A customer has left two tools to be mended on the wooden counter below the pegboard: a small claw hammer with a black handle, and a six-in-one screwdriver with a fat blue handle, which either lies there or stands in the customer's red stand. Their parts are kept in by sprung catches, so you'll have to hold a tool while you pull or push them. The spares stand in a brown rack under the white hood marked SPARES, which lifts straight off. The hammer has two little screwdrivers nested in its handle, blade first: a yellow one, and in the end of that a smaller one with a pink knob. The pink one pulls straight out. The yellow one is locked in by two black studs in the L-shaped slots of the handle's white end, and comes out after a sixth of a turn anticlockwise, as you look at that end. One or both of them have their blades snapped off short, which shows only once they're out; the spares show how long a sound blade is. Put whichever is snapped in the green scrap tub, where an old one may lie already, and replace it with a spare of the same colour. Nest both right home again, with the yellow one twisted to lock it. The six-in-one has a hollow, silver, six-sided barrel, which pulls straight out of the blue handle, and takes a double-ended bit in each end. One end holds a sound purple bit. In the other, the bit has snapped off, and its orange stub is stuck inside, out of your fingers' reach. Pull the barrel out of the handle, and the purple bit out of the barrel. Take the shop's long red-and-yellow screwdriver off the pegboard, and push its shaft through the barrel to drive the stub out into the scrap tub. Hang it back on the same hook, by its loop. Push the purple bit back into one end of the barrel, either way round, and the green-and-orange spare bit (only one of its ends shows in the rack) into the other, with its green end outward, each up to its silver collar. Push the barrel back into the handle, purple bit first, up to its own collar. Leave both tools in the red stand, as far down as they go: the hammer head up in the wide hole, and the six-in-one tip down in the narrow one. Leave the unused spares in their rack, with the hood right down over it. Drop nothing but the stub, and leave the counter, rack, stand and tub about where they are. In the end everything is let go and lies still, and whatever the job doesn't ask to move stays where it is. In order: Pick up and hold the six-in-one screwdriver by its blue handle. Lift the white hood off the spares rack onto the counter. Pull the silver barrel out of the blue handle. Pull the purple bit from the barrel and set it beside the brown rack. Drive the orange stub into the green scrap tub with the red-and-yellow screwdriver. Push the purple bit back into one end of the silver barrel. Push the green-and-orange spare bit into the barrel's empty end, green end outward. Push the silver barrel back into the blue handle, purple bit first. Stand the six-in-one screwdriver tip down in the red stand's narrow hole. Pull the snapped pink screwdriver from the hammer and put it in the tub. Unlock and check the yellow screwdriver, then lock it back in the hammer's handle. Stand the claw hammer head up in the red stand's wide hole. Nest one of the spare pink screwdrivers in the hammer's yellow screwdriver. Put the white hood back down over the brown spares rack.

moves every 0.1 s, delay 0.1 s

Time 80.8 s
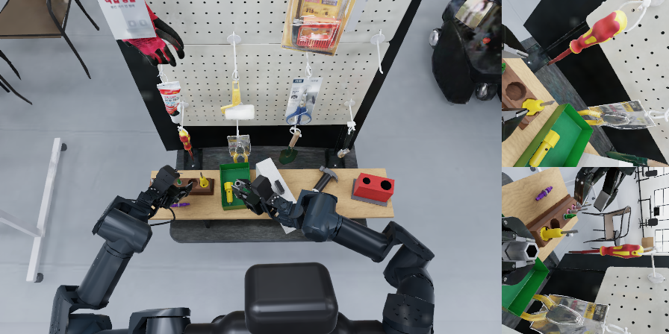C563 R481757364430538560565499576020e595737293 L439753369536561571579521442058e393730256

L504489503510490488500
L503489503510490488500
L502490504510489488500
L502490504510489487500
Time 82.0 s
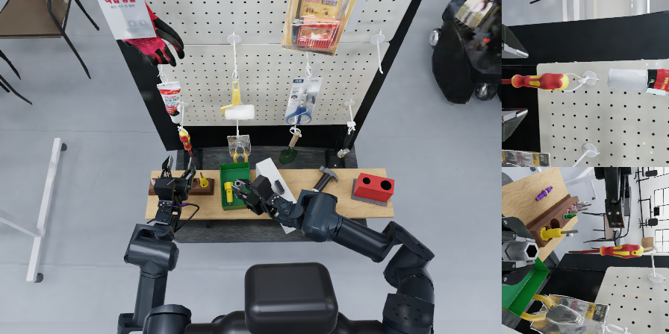C563 R481757364430538560565499576020e595737293 L441738380511509599599501489058e423755244

L502498507504496499500
L503498507504497499500e501500504
L501498507503497499500e499499505
L502499507503497500500
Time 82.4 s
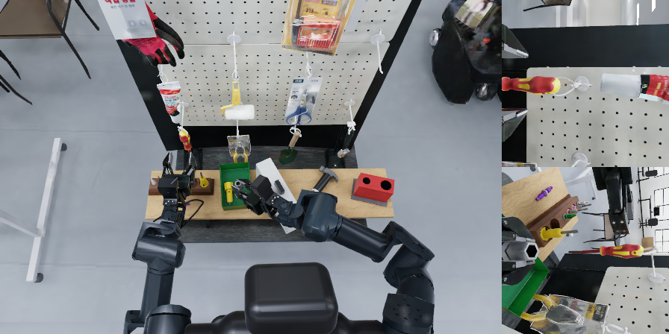C563 R481757364430538560565499576020e595737293 L441737383504503600600500496058e426756246

L502498506503497500500
L503500503
hold
hold
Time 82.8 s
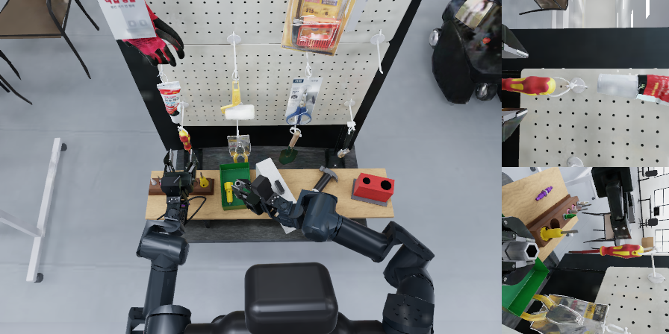C563 R481757364430538560565499576020e595737293 L441736385501500600600500499058e427756248

hold
L502501511
L502500519
L503499520
L502499511
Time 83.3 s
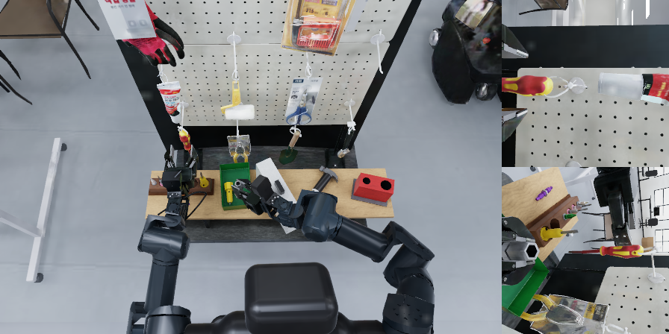C563 R481757364430538560565499576020e595737293 L441736389501500600600500499058e427756252

L502500509e493496509
L502500510e492496511
L502500511
L502500509
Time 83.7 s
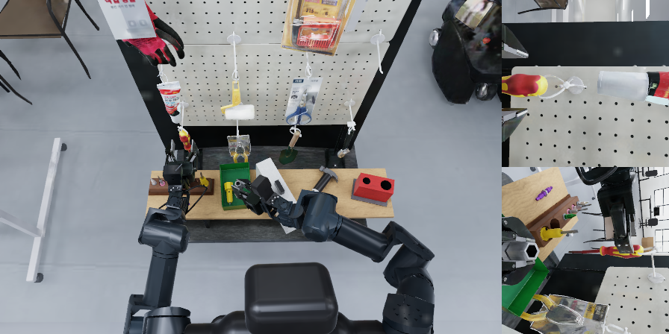C563 R481757364430538560565499576020e595737293 L441736393501500600600500499058e426755256

L501500507
L502500507
L502499507
L502499506
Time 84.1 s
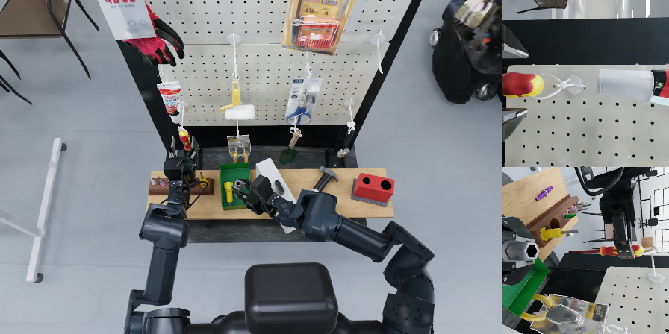C563 R481757364430538560565499576020e595737293 L441736397501500600600500499058e426755260

L502500503500500500460e495497504
L502501501500501500460e494498501
L501501500500501501460
L500501500500500500471
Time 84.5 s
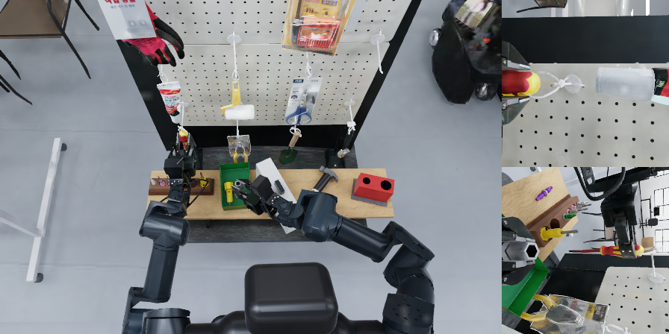C563 R481757364430538560565499576020e595737293 L442736398501500600600500499030e425754261

L500501500500500500470
L501501500500500500470
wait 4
L501496500
L501491500
L500491487
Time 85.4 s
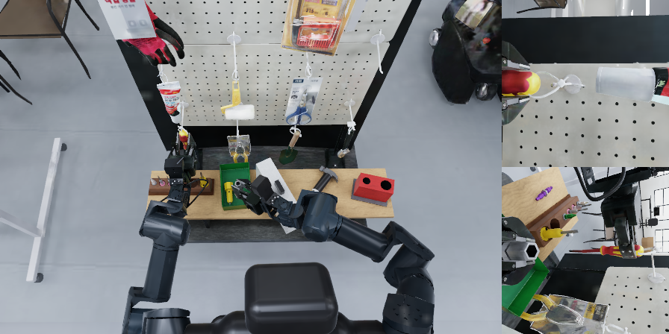C563 R481757364430538560565499576020e595737293 L442735398501500600600500499030e425754261

L498492474
L498477475
L499457482
L508446483502506501490
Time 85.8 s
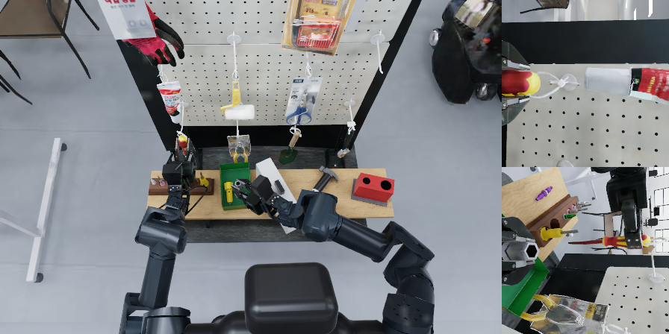C563 R481757364430538560565499576020e595737293 L442729390501502600600500499031e423754257

L519452481502512501490
L524467481502515500490
L527476483501516500490
L516489489500510501490
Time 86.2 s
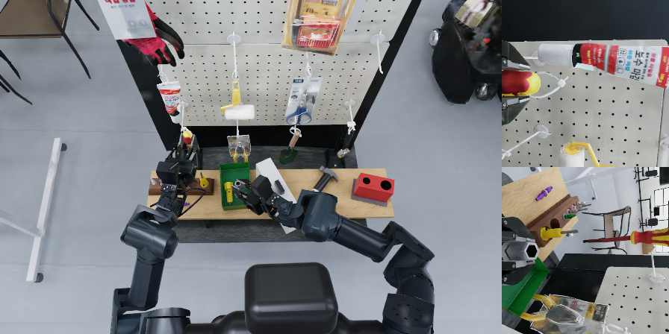C563 R481757364430538560565499576020e595737293 L452714383520501598598499480031e418751259

L516486489501510501490
L525486486500515500490
L517487490501510500490
L516487490501510501490
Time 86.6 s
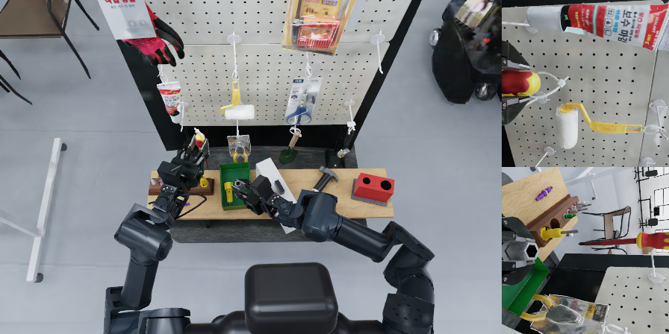C563 R481757364430538560565499576020e595737293 L460710378537501593593499463031e414749260

L525486485500515501490
L516487489501510501490
L517487489501510500490
L525486485500515500490
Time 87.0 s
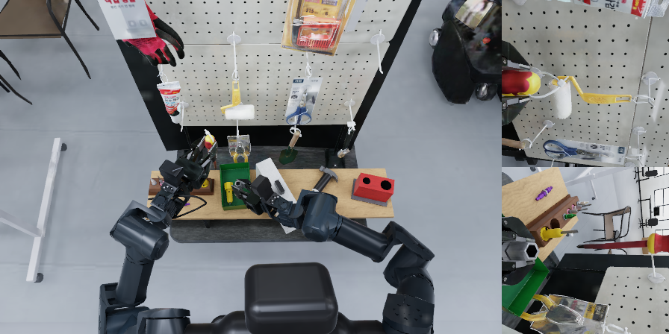C563 R481757364430538560565499576020e595737293 L469706373552502585585500448031e412747262

L517488490501510501490
L514491492501508501490
L518493489500510500490
L517493490500509500490
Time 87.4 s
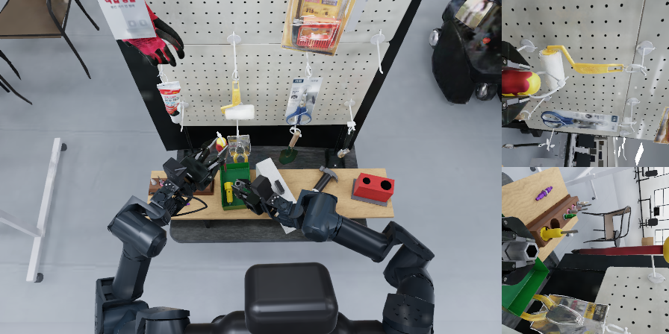C563 R481757364430538560565499576020e595737293 L477702369565502576576500435031e410744266

L513495492500507500490
L507497495500504500490
L504501496
L505503495
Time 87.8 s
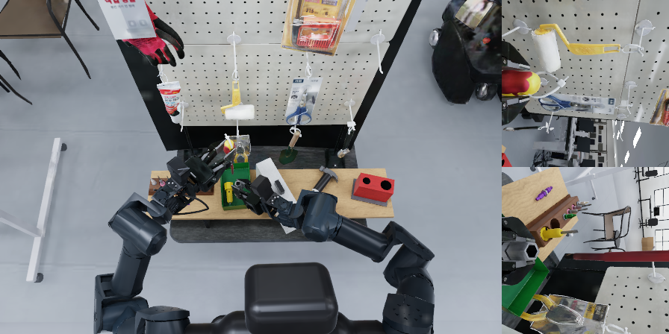C563 R481757364430538560565499576020e595737293 L482700366571502570570500429031e410744268

L506504494
L505503494
L505503494
L505503494
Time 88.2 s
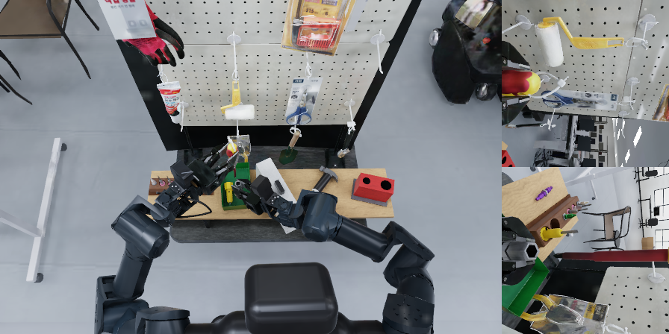C563 R481757364430538560565499576020e595737293 L484702364571502570570500429031e410744266

L505503495
L503502497
L501500498
hold
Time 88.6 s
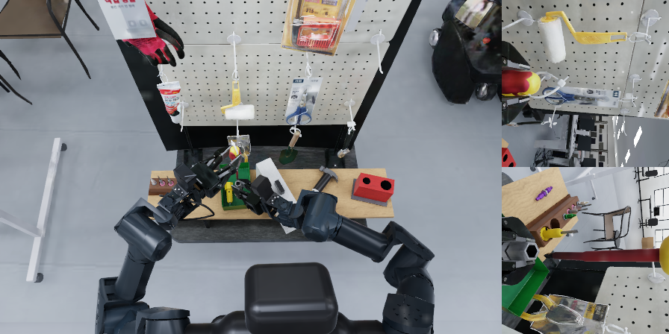C563 R481757364430538560565499576020e595737293 L485703363571502570570500429031e411745265

hold
L497502500498501498490
L494504500495500496490
L494507501496499497490
L498508501
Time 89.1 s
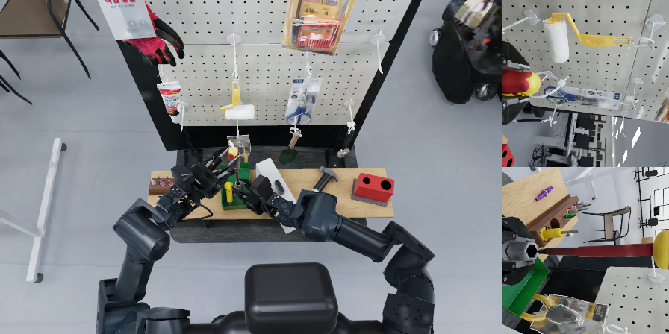C563 R481757364430538560565499576020e595737293 L484704363572503569570495428031e411746265

L500506500
L500507499
L500509500
L500512500
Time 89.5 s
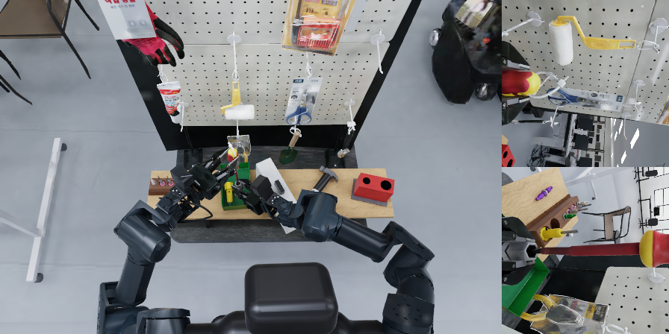C563 R481757364430538560565499576020e595737293 L484706363571502570570494429031e411746262

L500512499
L500511500
L500511500
L500511499
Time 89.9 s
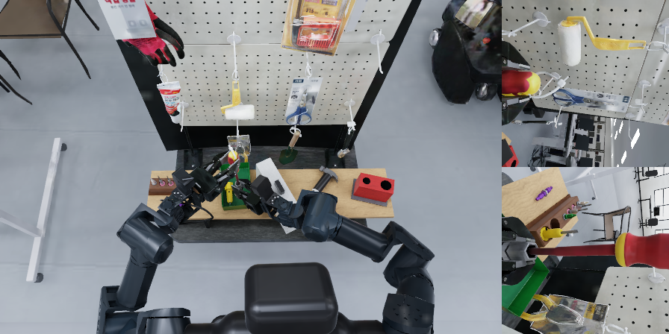C563 R481757364430538560565499576020e595737293 L484711363571502570570494429031e411747259

L500511499
L501507500
L501507500
L500509500
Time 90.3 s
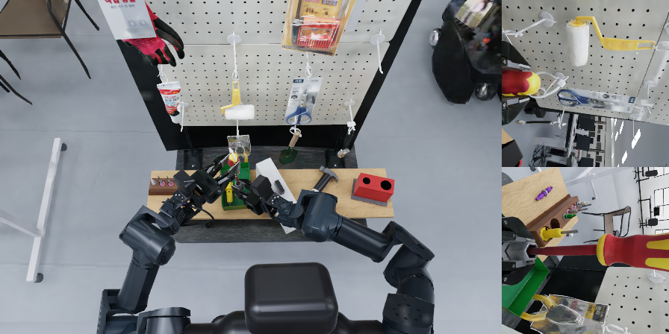C563 R481757364430538560565499576020e595737293 L484714363571502570570494429031e411748257

L500512500
L500512499
L500511499
L500511500
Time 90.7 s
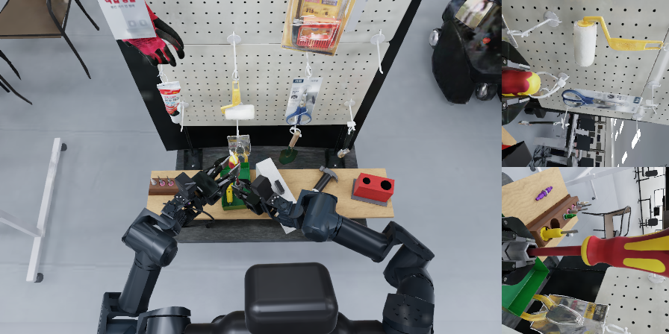C563 R481757364430538560565499576020e595737293 L484718363571502570570494429031e412748255

L500507500
L500507499
L500508499
L500512500
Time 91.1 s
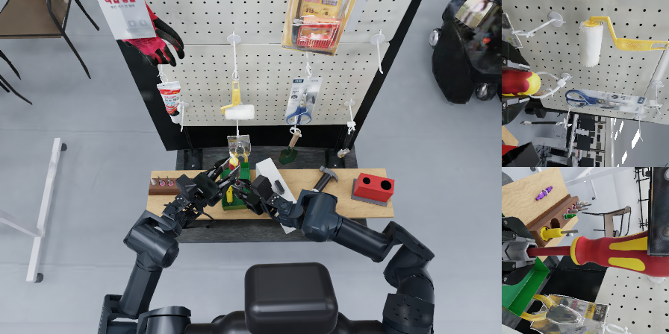C563 R481757364430538560565499576020e595737293 L484720363571502570570494429031e412748253

L500514500
R499495500 L500512500
R498491500 L500512500
R498489501501500501490 L500511500
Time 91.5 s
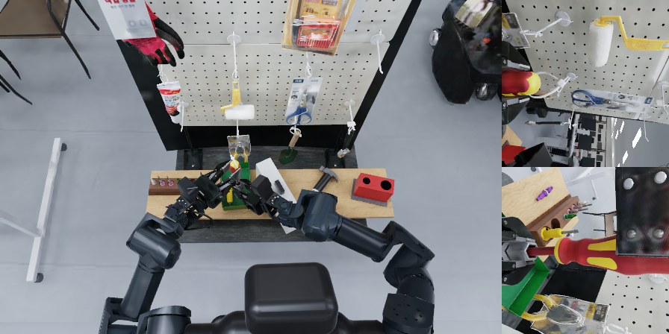C563 R481756364430539560565500576020e595737293 L484724363572502570570494429031e412749251

R498491501 L500509500499500501490
R498494501 L500507499
R499493501501500501490 L500507499499500500490
R499491502 L500509499498501500490
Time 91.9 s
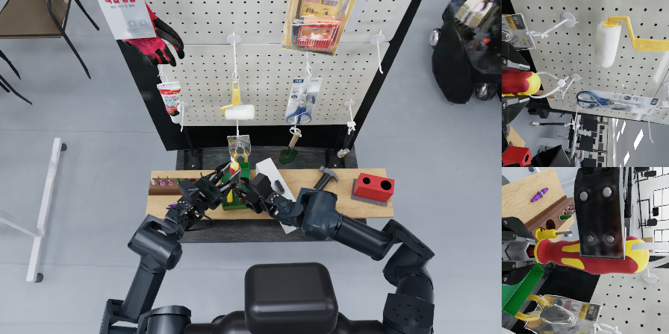C563 R480754364430538560565500576020e595736294 L484727363571503570570494429031e412749250

R499491502 L500509499
R499492502 L500506499
R499493502 L501506499
R499493502 L501506499
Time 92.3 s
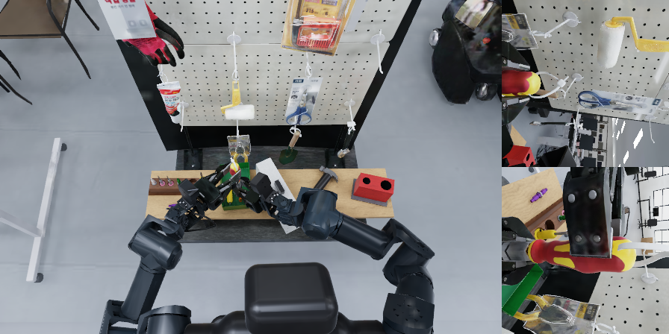C563 R480753364430538560565500576020e595736294 L483728363572503570570494429031e412749250

R499493502 L501506499
R499494502 L500506499
R499494501 L500506499
R499495501 L501507499
R499495501 L501507499
R499498501 L501492499
R500501500 L500477499
R501504500 L501472499
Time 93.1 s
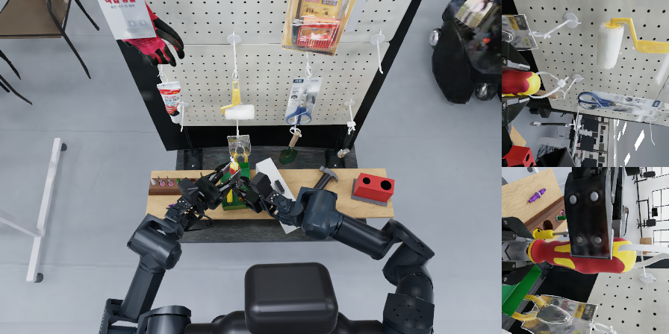C563 R480751364429536560565500576020e594736294 L483727363571505570570493429031e412749251

R503513499 L503465498503501499490
R503517498498500498490 L503463497
R503518497497500497490 L503466497
R503517497497500498490 L503465497
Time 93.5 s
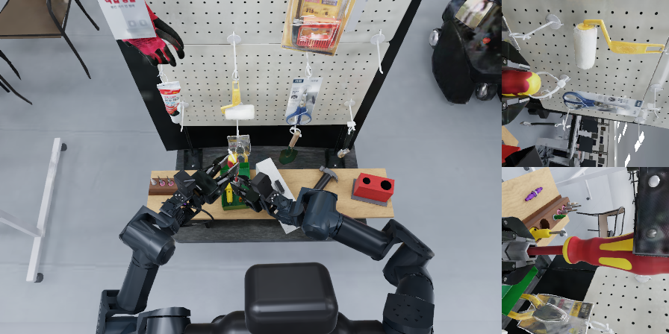C563 R480752364429535561565499576020e595736293 L483715363571505570571493429031e411747258

R503517496498500498490 L502463498
R503517497498500498490 L502465498503501499490
R502514497498500498490 L489484507504494500490
R502511497 L474500515502486501490
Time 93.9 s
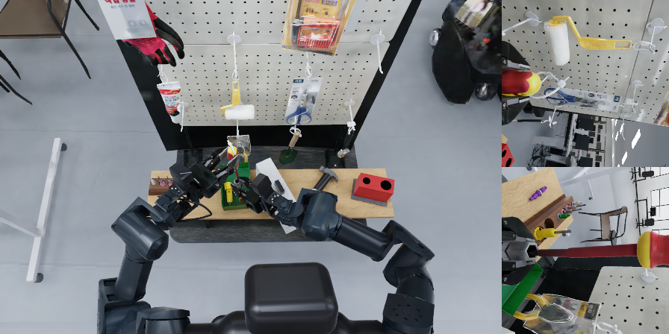C563 R480754364429536561565499576020e595737293 L482703364570503571571494430031e411746265

R502510497 L478505512500489500490
R501510497 L479505512501489500490
R501510497 L472507516501485501490
R502510497 L479506511501489500490
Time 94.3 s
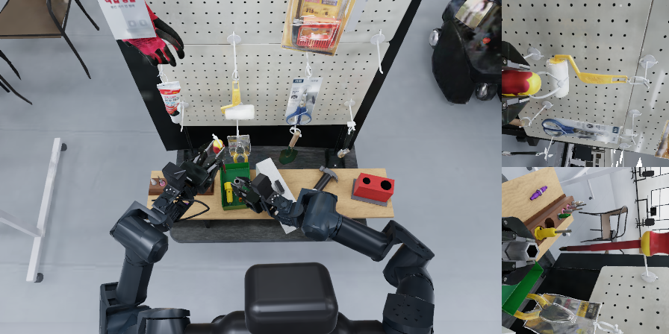C563 R481754364429536561565499576020e595737293 L472705370555502583583496445030e413747262

R502510497 L479505512501489500490
R501510497 L472507516501485501490
R501510497 L479506512500489501490
R501510497 L480507512500489500490
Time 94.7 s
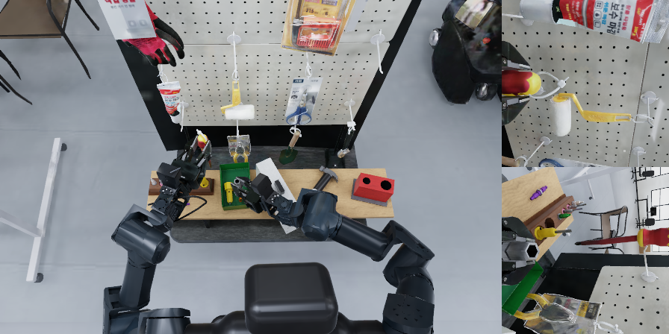C563 R481754364429536561565499576020e595737293 L462707376538501592592498462030e415749260

R501510497 L473507516501485500490
R501510497 L480506512501489500490
R501507497 L481507512501489501490
R501504498 L473508516501486501490
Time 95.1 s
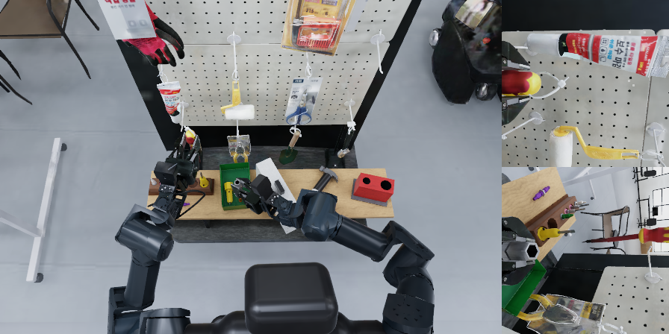C563 R481756364430538560565499576020e595737293 L452709381520500598598499480030e417751260

R501503499 L481507513500490500490
R501503499 L487515511500493500490
R501502499 L489525512501494500490
R501502499 L490535512499494500490
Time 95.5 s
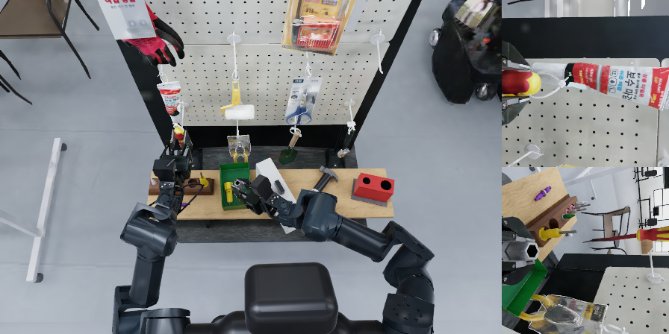C563 R481756364430538560565499576020e595737293 L444714386506498600600500494030e420752260

L496538510499497500490
L500537508
L501537506
L501527504
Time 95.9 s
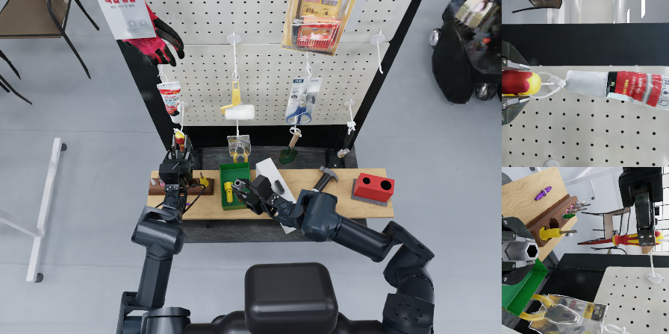C563 R481757364430538560565499576020e595737293 L442727390502498600600500498030e422754257

L500516507
L501505510
L501499512
L501498512
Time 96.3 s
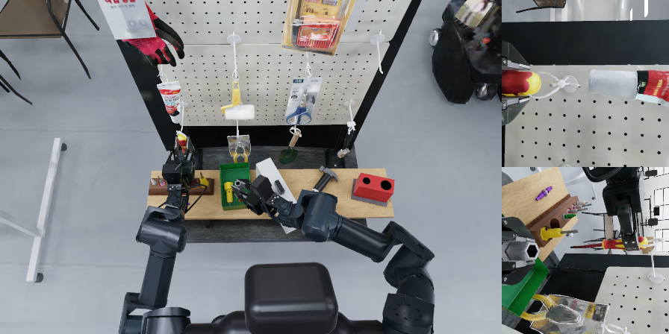C563 R481757364430538560565499576020e595737293 L442733394502499600600500498030e423754257

L500498512
L500498510
L501498508
L501501504
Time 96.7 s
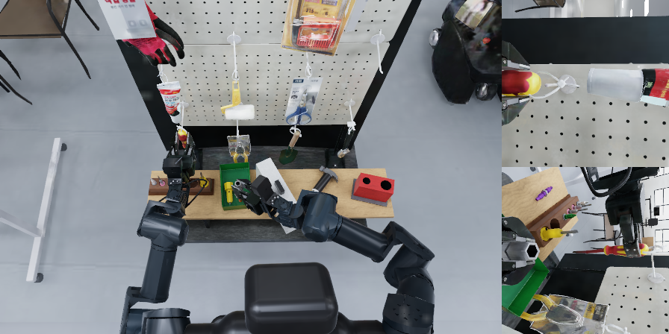C563 R481757363430538560565499576020e595737293 L442733398502499600600500498030e424754261

L501504501
L500506500
L500508499
L500505499
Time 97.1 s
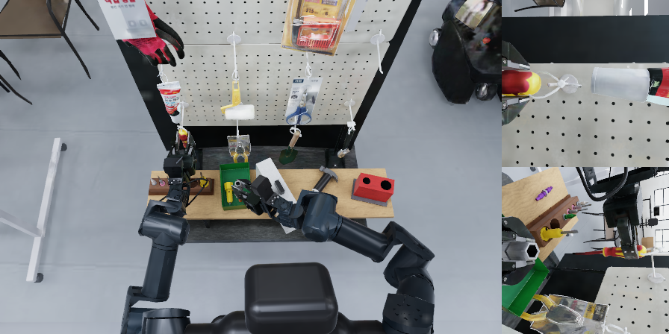C563 R481757363430538560565499576020e595737293 L442735398502499600600500498030e424754261

L501503499
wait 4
L500500501
L500500502
L500499502500500500522
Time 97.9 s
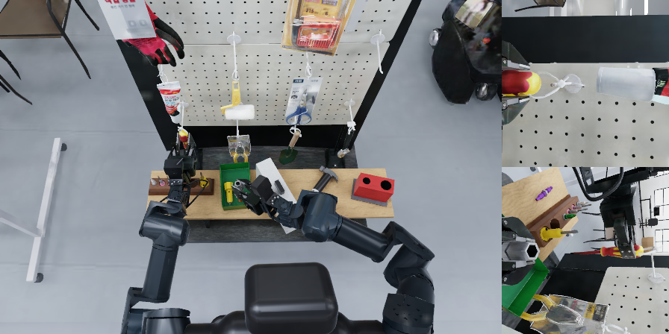C563 R481757363430538560565499576020e595737293 L442736398502499600600500498030e425754261

L500499501500500500522
L500499501500500500519
L500500501500500500506
hold
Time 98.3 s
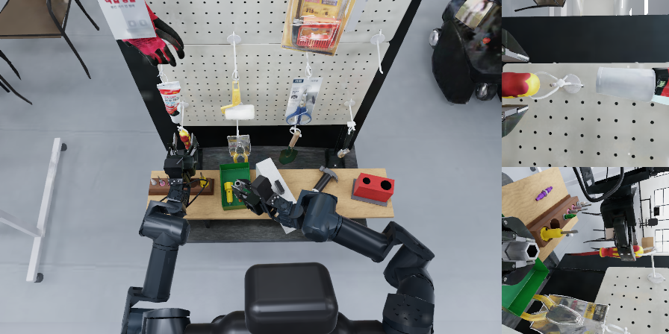C563 R481757363430538560565499576020e595737293 L442736399502499600600500498051e425754261

hold
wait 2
L500500485
L499500470
L498503463498500501500
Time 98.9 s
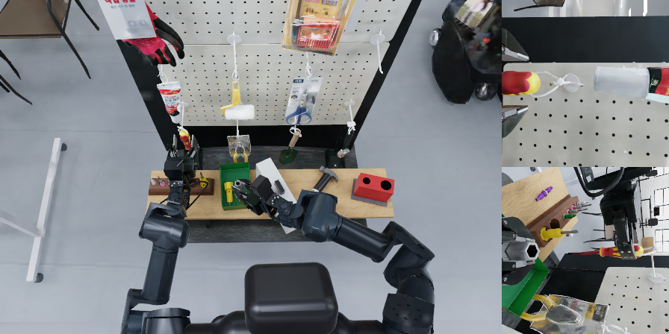C563 R481757363430538560565499576020e595737293 L442735395502498600600500498052e424754259

L498503475
L497504482495505505500
L496508481490509509500
L493506484489509511495
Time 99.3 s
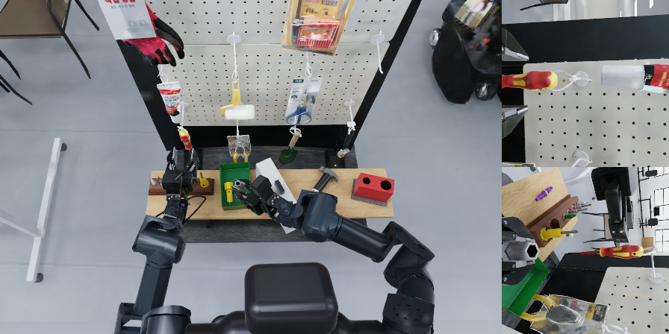C563 R481757363430538560565499576020e595737293 L442738385507505600600504492052e418752250

L495506489490510512495
L495506492490510512495
L495506492489510511500
L495503493489510511500
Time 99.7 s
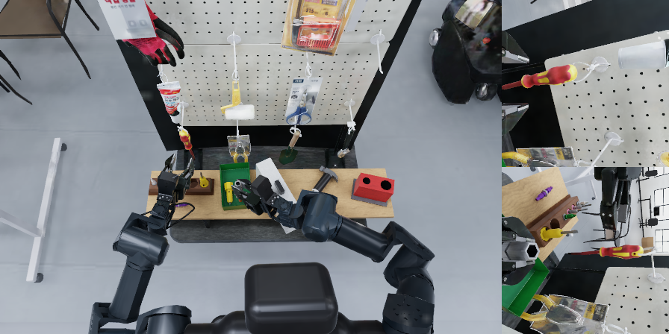C563 R481757363430538560565499576020e595737293 L441742380520524595595517476047e406744250

L495503493490510512500
L496503493490510512500
L496506492489511512500
L496505493489511512494
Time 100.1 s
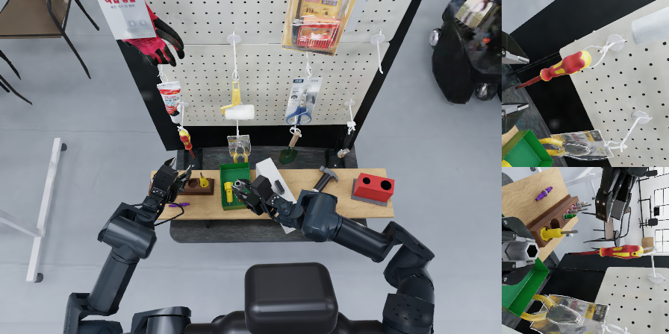C563 R481757363430538560565499576020e595737293 L440745376529544585586526457046e396734255

L494507493489510512494
L496506493490510511494
L495507492489510511500
L495507493489510512500
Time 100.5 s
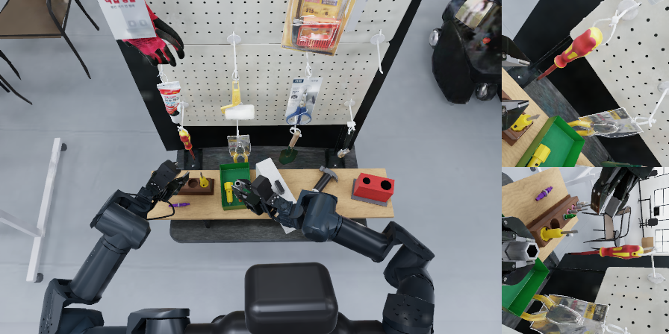C563 R481757363430538560565499576020e595737293 L439748373533562571574530439039e388722261

L494506494489510512500
L495507493489510512500
L494507493489510512500
L496507492489510511500
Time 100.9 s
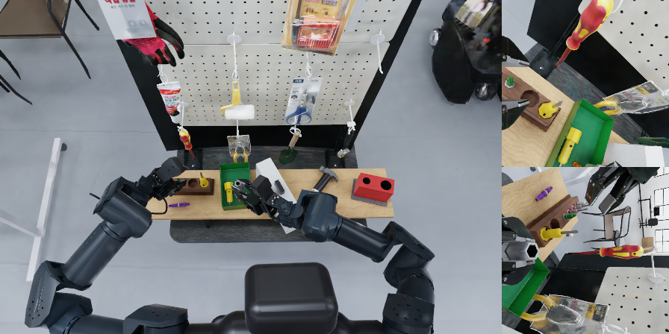C563 R481757363430538560565499576020e595737293 L437752369531578554558529424038e385711268

L495506493489510511500
L496507493489510512500
L495507493490510512500
L497508492489511511500
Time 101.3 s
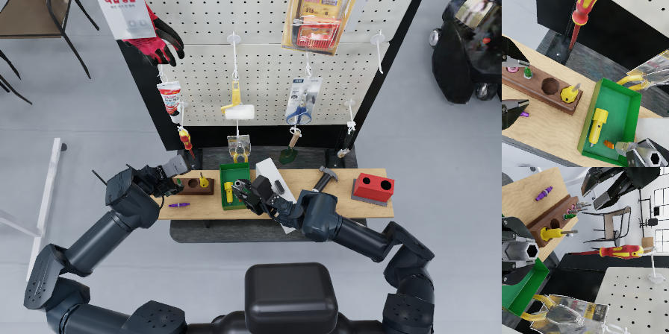C563 R481757363430538560565499576020e595737293 L435755365524591535540524412038e386705276

L496508492489510511500
L497508492489510511500
L497507492489510511500
L496509493489510511500
